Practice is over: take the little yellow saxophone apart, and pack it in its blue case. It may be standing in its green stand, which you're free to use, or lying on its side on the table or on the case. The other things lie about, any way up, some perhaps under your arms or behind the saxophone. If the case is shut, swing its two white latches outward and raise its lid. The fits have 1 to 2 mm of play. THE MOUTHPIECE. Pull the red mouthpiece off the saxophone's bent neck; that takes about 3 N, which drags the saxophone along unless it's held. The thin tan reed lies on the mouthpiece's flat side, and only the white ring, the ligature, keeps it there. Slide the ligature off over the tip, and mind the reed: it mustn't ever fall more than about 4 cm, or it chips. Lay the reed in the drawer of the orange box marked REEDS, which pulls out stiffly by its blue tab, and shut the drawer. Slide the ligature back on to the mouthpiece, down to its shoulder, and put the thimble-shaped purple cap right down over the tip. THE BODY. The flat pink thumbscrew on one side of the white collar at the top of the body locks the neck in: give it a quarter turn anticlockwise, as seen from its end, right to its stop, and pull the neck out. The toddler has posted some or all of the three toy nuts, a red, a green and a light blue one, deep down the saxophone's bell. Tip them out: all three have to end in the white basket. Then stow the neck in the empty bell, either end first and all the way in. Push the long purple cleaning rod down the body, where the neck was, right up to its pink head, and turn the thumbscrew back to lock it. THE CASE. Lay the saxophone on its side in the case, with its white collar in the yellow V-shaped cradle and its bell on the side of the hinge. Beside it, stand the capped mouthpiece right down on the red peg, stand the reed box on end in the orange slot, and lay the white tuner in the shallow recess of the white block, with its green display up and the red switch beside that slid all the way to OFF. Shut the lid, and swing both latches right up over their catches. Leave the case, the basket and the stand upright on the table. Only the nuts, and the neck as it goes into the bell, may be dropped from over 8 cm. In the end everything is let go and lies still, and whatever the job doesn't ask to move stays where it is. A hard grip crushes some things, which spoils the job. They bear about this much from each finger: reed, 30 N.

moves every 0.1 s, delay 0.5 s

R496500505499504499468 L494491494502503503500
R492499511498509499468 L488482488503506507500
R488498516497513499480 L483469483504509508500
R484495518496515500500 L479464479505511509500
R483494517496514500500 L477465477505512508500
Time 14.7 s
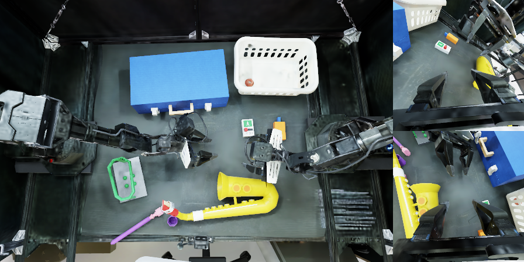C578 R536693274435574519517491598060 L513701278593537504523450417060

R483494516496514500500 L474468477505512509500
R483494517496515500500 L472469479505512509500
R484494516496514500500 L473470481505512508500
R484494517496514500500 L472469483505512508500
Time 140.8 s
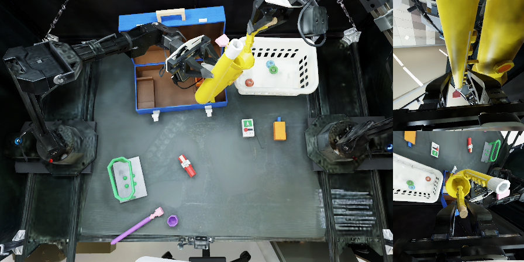C578 R533631339458589480418454467018 L515641319576488437563531571039

R493521500497496502490
R491527500496496502490
R491527498497497501490
R491524495
R492520493
R494513493
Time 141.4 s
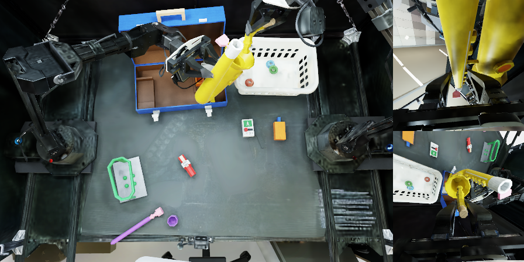C578 R532633339457588478419452467018 L515641319576488437563531571039

R495510493
R495510493
R495511493
R495510493
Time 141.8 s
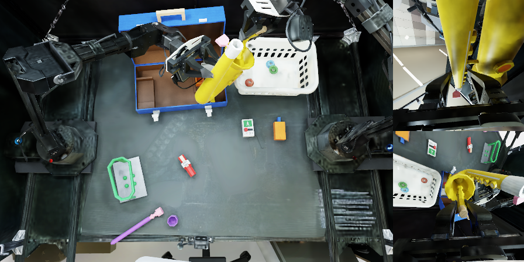C578 R529641340456586475420450467018 L515641319576488437563531571039

R495510493
R495510493
R496510493
R497507494
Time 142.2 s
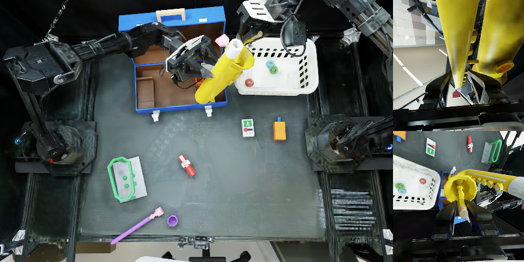C578 R528644339456586475420450467018 L515641319576488437563531571039

R499505495
R499503495
R499503495
R499503495
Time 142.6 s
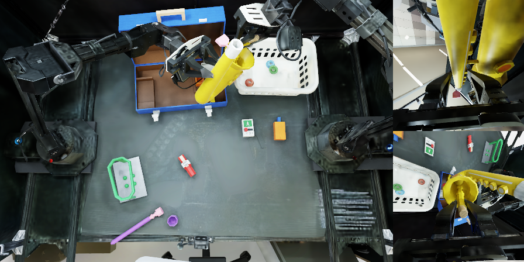C578 R527647338456586475420450467018 L515641319576488437563531571039

R500502495
R500503496
R500501497
hold
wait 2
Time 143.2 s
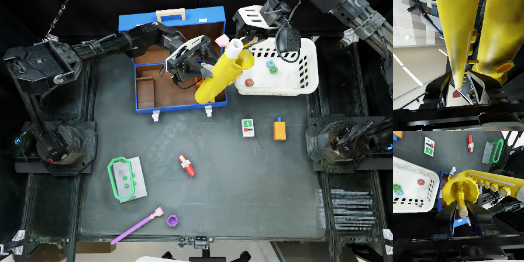C578 R526648338456586475420450467018 L515641319576488437563531571039

hold
hold
hold
R500499500500500500516
R500499500500500500516
R500499500501500500513
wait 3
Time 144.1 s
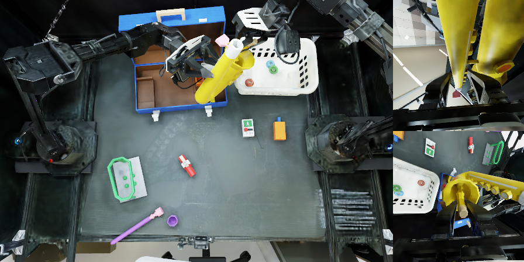C578 R526649337457587474420450466018 L515641319576488437563531571039

hold
hold
hold
hold
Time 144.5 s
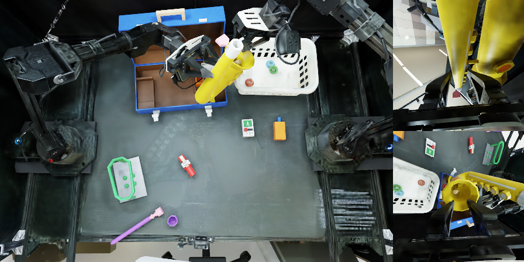C578 R526648337457587474420451465032 L515641319576488437563531571039

hold
R504493503
R507485505
R512470509500501501500
R516461513500503501500
R511454510497511501500
R503453506495518502500
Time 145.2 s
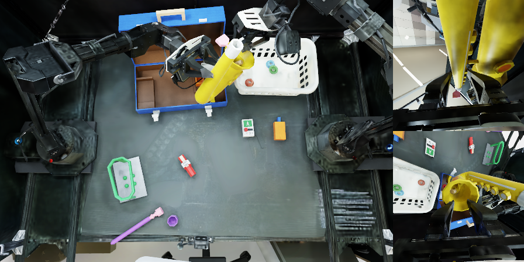C578 R526648337458587474420451465032 L515641319576488437563531571039

R495457499494521503500
R492460496494521503500
R491462493493521504500
R490463490493520505500
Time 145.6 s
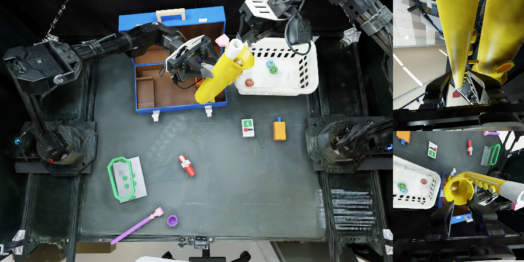C578 R530639338457587474420450467032 L515641319576488437563531571039

R489464487492519506500
R489465486491519506500
R490465485490519506500
R490465485490519507500
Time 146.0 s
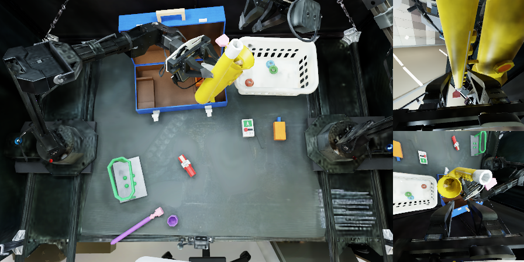C578 R529625338450584479415448493032 L515641319576488437563531571039

R491465484489518507500
R491466483489517507500
R491467483488517507500
R491469483487516507500
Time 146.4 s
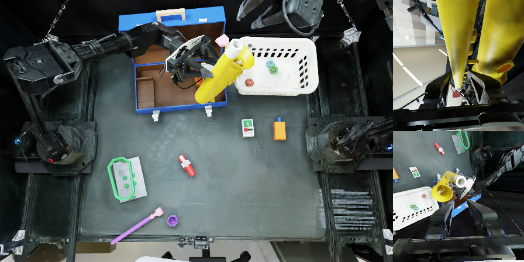C578 R526615334442580483419445521032 L515641319576488437563531571039

R491472484486516507500
R491475484485515506500
R490478485484515506500
R490480485484514505500
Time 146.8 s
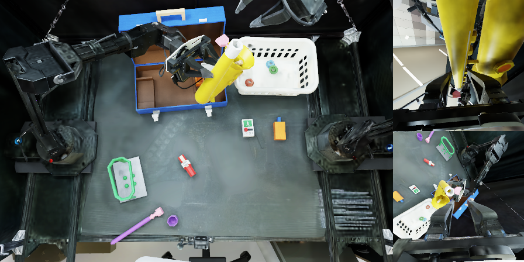C578 R523605329435574486429445544032 L515641319576488437563531571039

R489483485483514504500
R488485486483513504500
R487488487483513503500
R487489488483513503500
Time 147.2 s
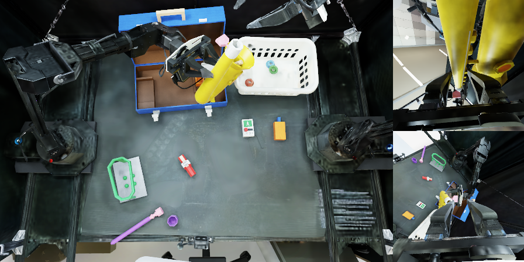C578 R521597323428568488443452567032 L515641319576488437563531571039

R486492488482513501500
R485494490482513501500
R483496491482512500500
R481499491481512500500
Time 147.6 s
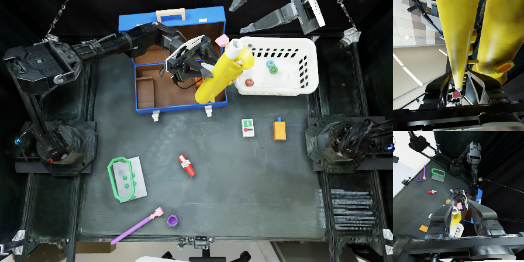C578 R517592317423563486460470587032 L515641319576488437563531571039

R481502491481512499500
R480503491482512498500
R479507492481512497500
R479507492481511497500
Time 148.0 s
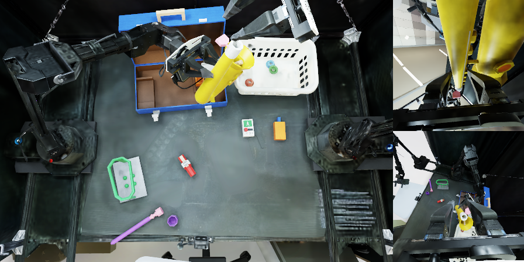C578 R513590312421560485475491596032 L515641319576488437563531571039

R479508492482511497500
R478510491482512497500
R478512490482512496500
R478515489482511495500
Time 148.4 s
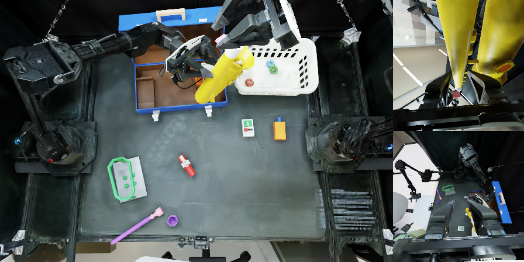C578 R508591308421559483490516598032 L515641319576488437563531571039

R477519490482511494500
R477520490482511494500
R476521489482512493500
R476522489482512493500
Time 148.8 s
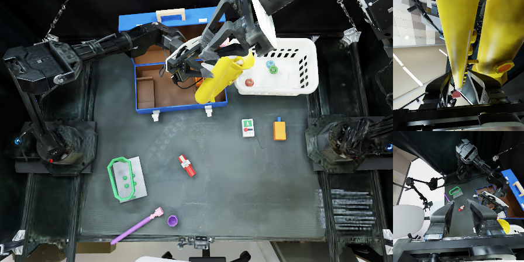C578 R502593305421558481504536593032 L515641319576488437563531571039

R477524488483512492500
R477525487483511492500
R477526486484512492500
R478528485484512491500
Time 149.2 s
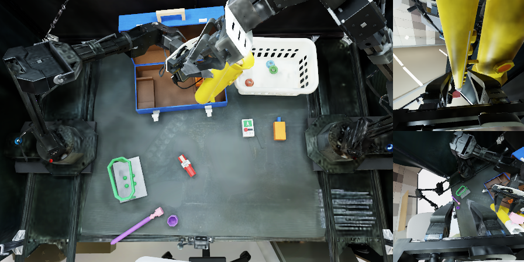C578 R495598299423559478522558579032 L515641319576488437563531571039

R478529483485512491500
R478531483485512491500
R479533483485512491500
R479534482486512490500
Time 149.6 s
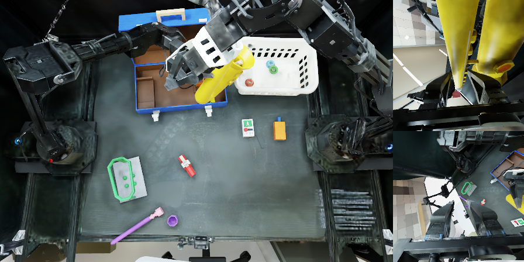C578 R488606294426562475539571559032 L515641319576488437563531571039

R481535481487512490500
R482535481487513490500
R487524487492508494500
R488525488493508493500
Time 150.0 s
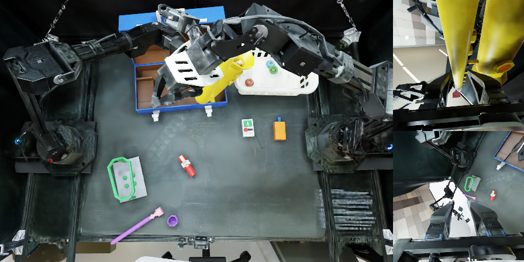C578 R481616287429565473556575536032 L515641319576488437563531571039

R488529486491511492500
R490525487493509493500
R490525484493508494500
R489528483492510493500
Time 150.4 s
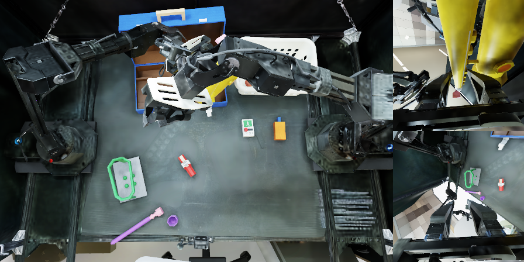C578 R475627280434569471569571513032 L515641319576488437563531571039

R491526487493509494500
R492527484493509493500
R492530482492510492500
R493527485494509493500
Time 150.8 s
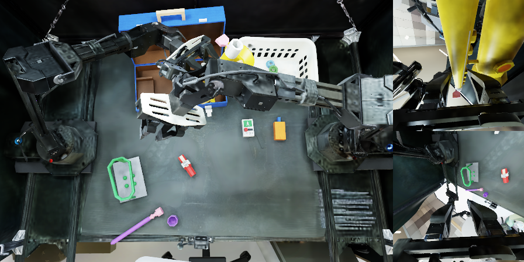C578 R472635275437572471576565499032 L515641319576488437563531571039

R493527482494509493500
R494529481494511492500
R494528483494509493500
R496529482495509493500
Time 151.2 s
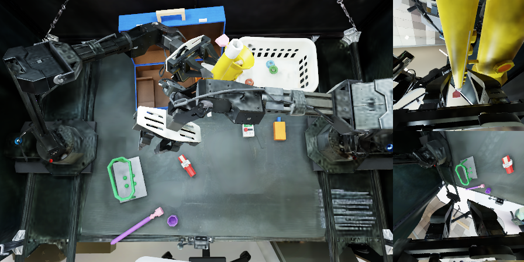C578 R469645269441575471581556481032 L515641319576488437563531571039

R496531482494511493500
R497529483495510494500
R498530480495510493500
R498531479495511493500
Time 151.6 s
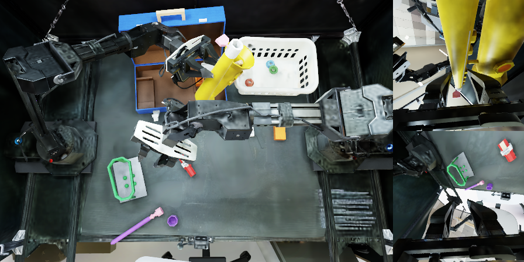C578 R467655262446579471583544466032 L515641319576488437563531571039

R499531481495510493500
R500531480495510493500
R501531480495511493500
R501532481496511493500
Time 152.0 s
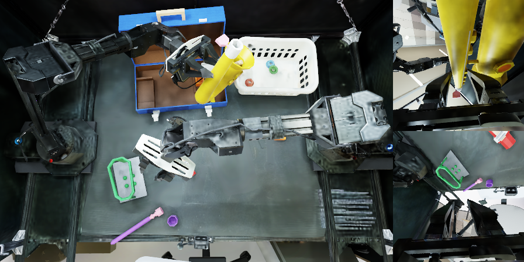C578 R466665255449581471581533452032 L515641319576488437563531571039

R503532479496511493500
R504532478496511493500
R504534479496511493500
R504533481497510494500
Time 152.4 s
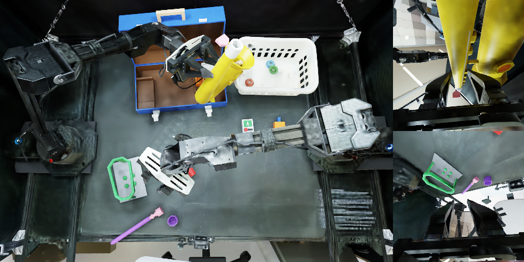C578 R466676247454584471576521439032 L515641319576488437563531571039

R504528483498509495500
R504523486498507496500
R503519490499506497500
R502513494500503498500
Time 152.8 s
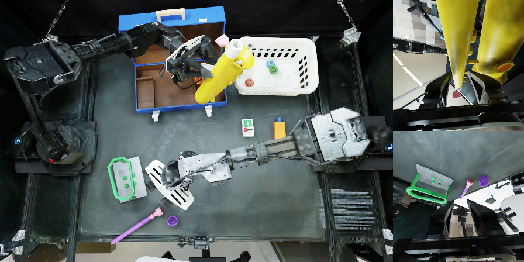C578 R468688240458586472568509427032 L515641319576488437563531571039

R500511496500503499500
R500509496
R500508496500502499500
R500508496
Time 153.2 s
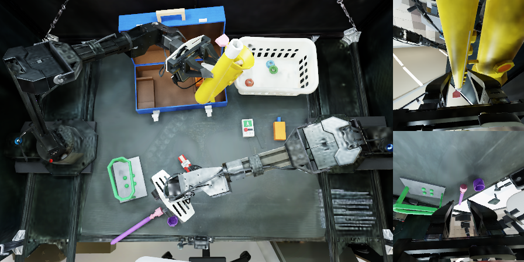C578 R470697234461588473559502420032 L515641319576488437563531571039

R500507497500502499500
R498505497
R498504496500502500500
R498502497
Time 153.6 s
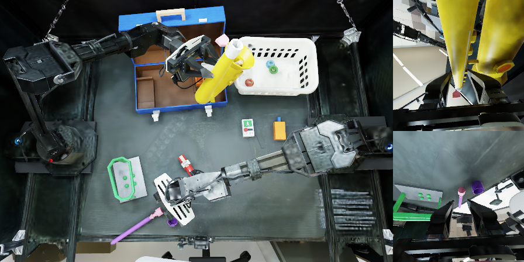C578 R470701232462589474556500417032 L515641319576488437563531571039

R497498499
R496495500
R496495501
R496494501
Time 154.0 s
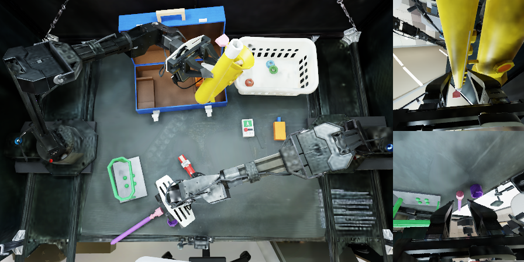C578 R471705230464590475554498416032 L515641319576488437563531571039

R496494501
R496494499
R497495500
R498498500
hold
R499498500
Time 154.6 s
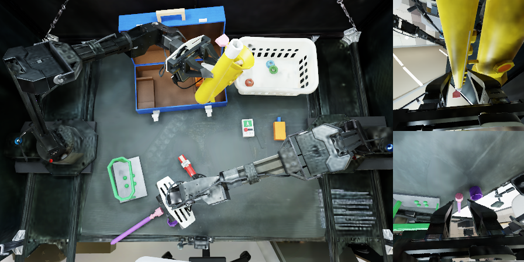C578 R471706230464590475554498416032 L515641319576488437563531571039

hold
R496506499
R493510497501499499500
R493514496
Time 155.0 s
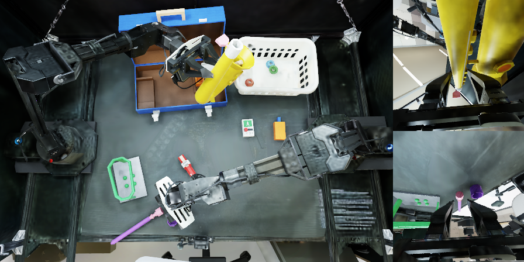C578 R470705230463590475554499416032 L515641319576488437563531571039

R496514497
R497511496
R498511496
R498511497
R498510496
R497509497
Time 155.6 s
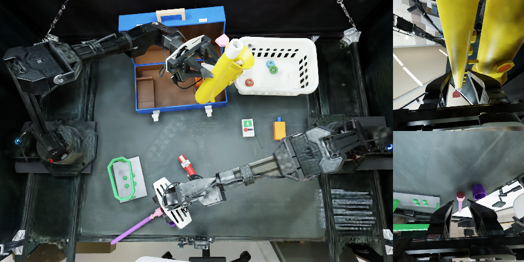C578 R468708229464590476554499416032 L515641319576488437563531571039

R498509497
R500507497
R500504497
R500502498
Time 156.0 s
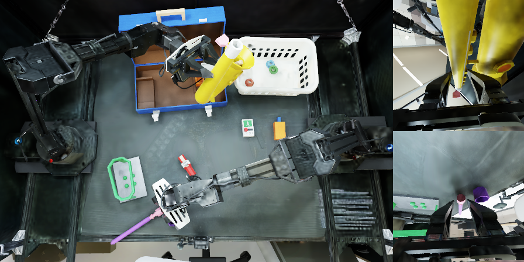C578 R467711229464590476554499416032 L515641319576488437563531571039

R501502498
R501502498
R502503498
R501502499
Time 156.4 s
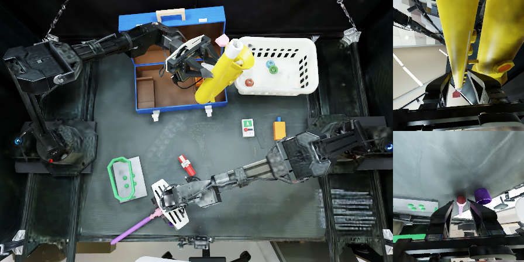C578 R466713228464590476554499416032 L515641319576488437563531571039

hold
hold
hold
hold
hold
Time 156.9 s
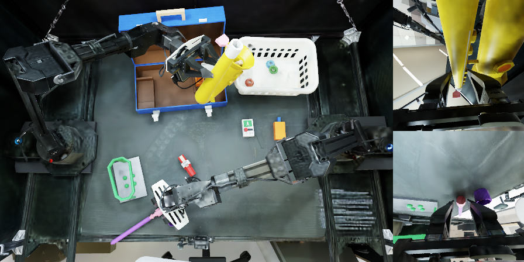C578 R466713228464590476554499416032 L515641319576488437563531571039

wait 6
R500500501500500499468
R500500501500500499468
R500500501500500500478
R500501500500500500478
R501501501500500500478
R501502502
R501501501
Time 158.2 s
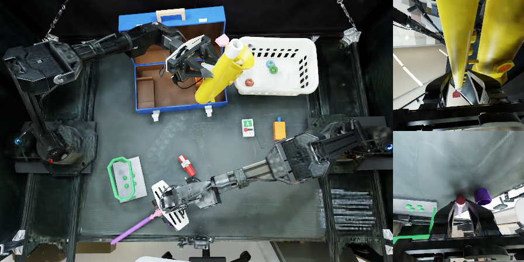C578 R466713227464590476554499416023 L515641319576488437563531571039

hold
R502501501
hold
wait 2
R500491500 L489498498502497503490
